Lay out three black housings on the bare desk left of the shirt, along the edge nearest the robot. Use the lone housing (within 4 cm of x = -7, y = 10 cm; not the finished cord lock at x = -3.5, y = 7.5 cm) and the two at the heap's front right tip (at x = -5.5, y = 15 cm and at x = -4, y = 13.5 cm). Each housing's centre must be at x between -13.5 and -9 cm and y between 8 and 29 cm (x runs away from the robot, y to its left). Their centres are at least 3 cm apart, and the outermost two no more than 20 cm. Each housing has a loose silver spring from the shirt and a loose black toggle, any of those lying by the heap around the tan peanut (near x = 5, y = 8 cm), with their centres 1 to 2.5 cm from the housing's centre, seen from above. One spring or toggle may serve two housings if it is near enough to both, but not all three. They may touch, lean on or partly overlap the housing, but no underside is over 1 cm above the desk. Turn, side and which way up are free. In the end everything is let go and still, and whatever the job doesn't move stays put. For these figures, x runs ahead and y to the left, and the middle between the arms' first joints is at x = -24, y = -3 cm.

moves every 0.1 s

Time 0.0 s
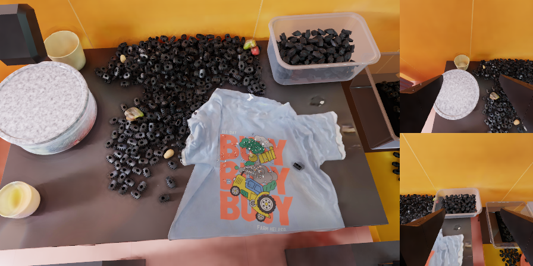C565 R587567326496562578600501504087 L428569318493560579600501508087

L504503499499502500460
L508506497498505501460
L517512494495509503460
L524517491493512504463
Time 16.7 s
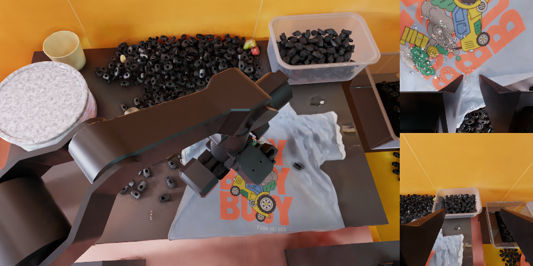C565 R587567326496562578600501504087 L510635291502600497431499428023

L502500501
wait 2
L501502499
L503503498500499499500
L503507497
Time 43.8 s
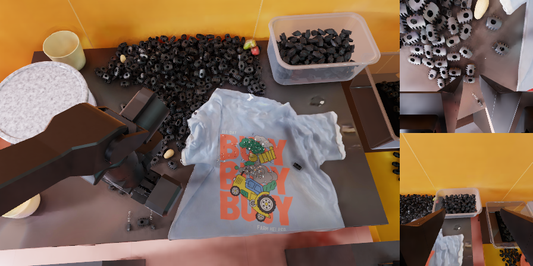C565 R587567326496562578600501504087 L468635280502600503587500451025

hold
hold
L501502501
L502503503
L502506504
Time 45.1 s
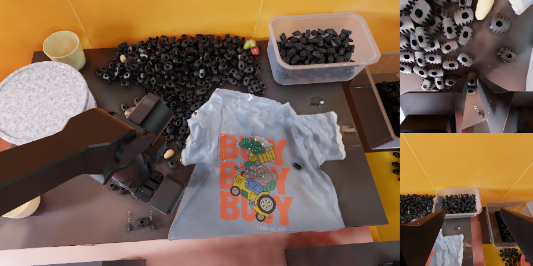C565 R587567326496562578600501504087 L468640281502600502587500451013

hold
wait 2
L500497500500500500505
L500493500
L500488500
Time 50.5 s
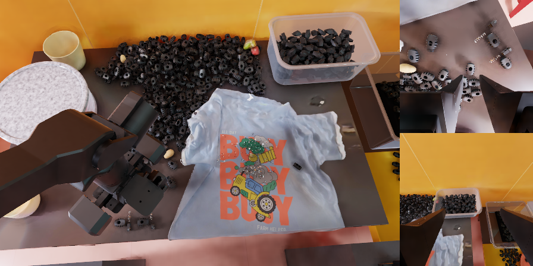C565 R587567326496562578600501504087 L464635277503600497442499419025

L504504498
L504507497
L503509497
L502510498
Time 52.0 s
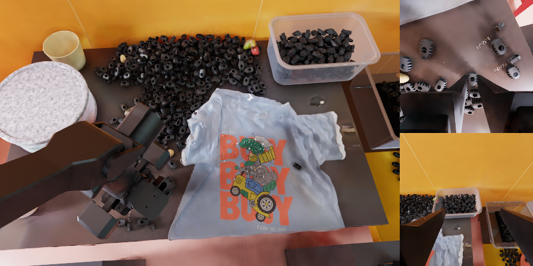C565 R587567326496562578600501504087 L465640276503600498442500419013

L500489500
L501485501
L501486501
L500489501
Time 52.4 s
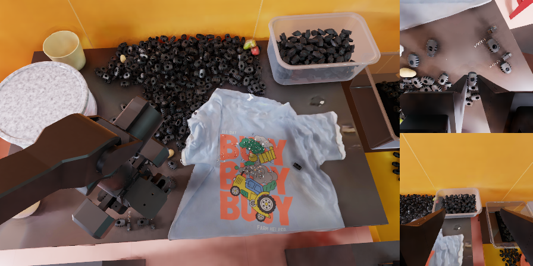C565 R587567326496562578600501504087 L465635276503600497442499419013

L500494501
L501497501
L501498501
hold
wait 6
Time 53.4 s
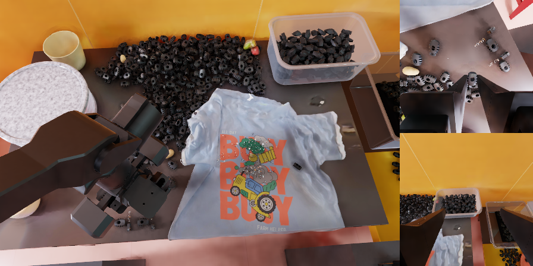C565 R587567326496562578600501504087 L465634276503600498442500419013

L506501495500492500500
L511500490500484500500
L520501481499472500500
L525500477499464499500
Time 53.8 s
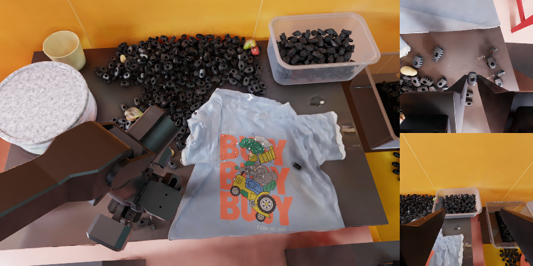C565 R587567326496562578600501504087 L471634271503600499466500406013

L526502475499463499500
L523503478499466500500
L513506486499480500500
L506508494500491500500
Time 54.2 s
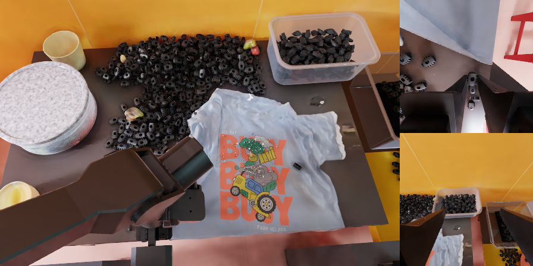C565 R587567326496562578600501504087 L479635264504600500504500400013

L500510499
L500510499
L499510500
L500509500
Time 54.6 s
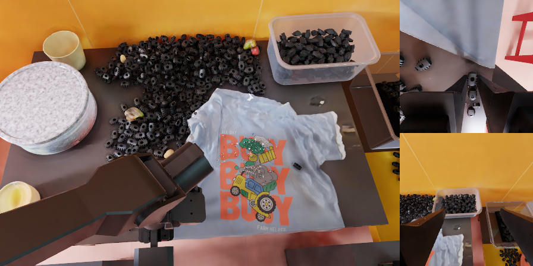C565 R587567326496562578600501504087 L479639264504600500505500400013

L499506500
L499504500
L499502500499500500514
L500501500500500500509
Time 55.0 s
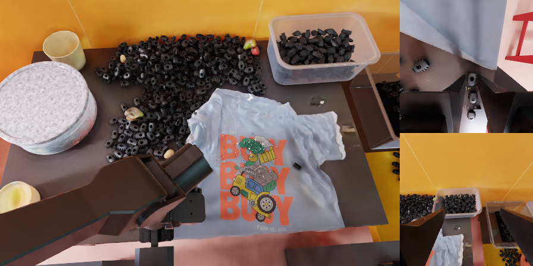C565 R587567326496562578600501504087 L479640264504600500505500400022

L500501500500500500505
hold
hold
hold
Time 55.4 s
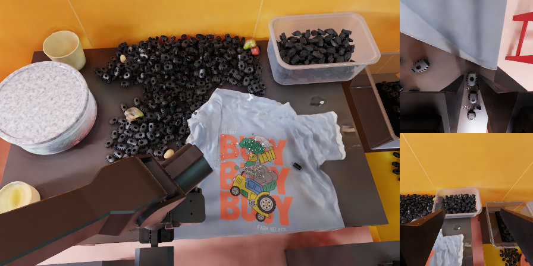C565 R587567326496562578600501504087 L479640264504600500505500400021

hold
hold
L499496500
L500492500
L494486499
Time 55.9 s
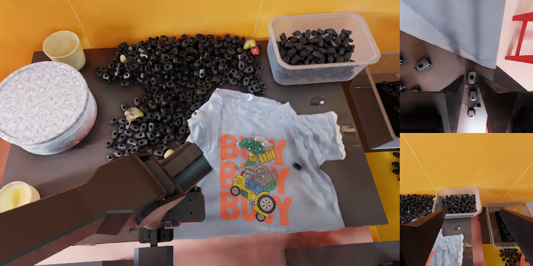C565 R587567326496562578600501504087 L479638264504600500505500400021

L488481500
L472478500500500500529
L460478500500500500529
L455481498500500501515
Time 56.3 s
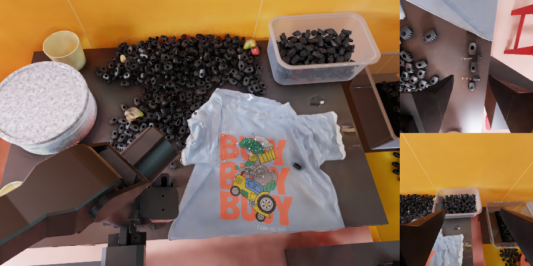C565 R587567326496562578600501504087 L467630264503600500505499400052

L457483498
L472489499
L486495500
L496499499
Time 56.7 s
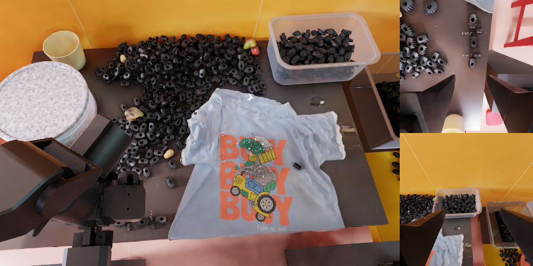C565 R587567326496562578600501504087 L457626264503600500505499400049

hold
hold
hold
hold
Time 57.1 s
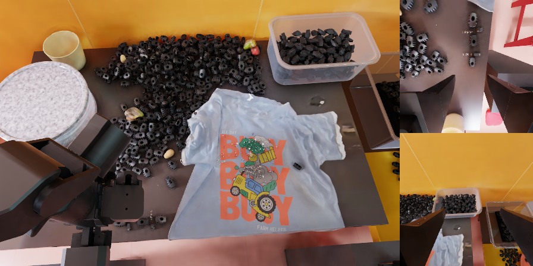C565 R587567326496562578600501504087 L457626264503600500505500400049

hold
hold
hold
hold
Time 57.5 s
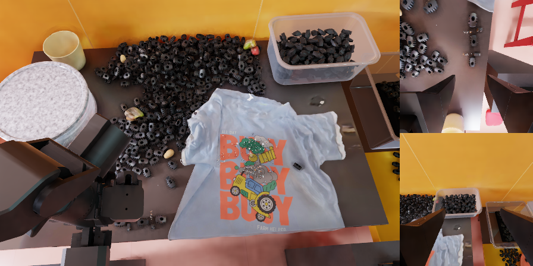C565 R587567326496562578600501504087 L457626264503600500505500400049

hold
hold
hold
hold
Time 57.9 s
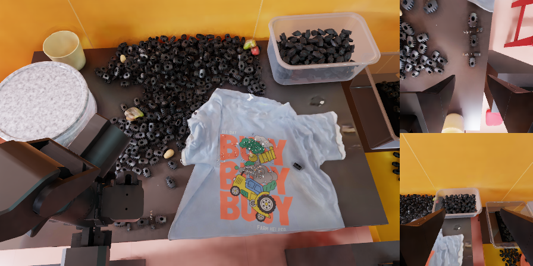C565 R587567326496562578600501504087 L457626264503600500505500400049

done
